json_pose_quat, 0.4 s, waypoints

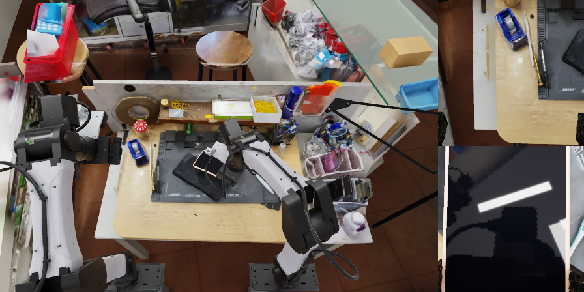R 316 -80 107, 16 10 -98, 84 -53 8, 77. L 274 279 312, 46 0 -89, -3 -100 -2, 94. Camera -88 -15 932, 52 -2 -85, -1 -100 2
{"right": {"position": [0.316, -0.080, 0.107], "rotation": [0.007, -0.870, -0.484, -0.094], "gripper": 0.077}, "left": {"position": [0.274, 0.279, 0.312], "rotation": [0.004, -0.971, 0.018, -0.239], "gripper": 0.094}}

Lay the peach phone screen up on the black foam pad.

{"right": {"position": [0.324, -0.049, 0.089], "rotation": [0.068, -0.871, -0.472, -0.118], "gripper": 0.071}, "left": {"position": [0.274, 0.279, 0.313]}}
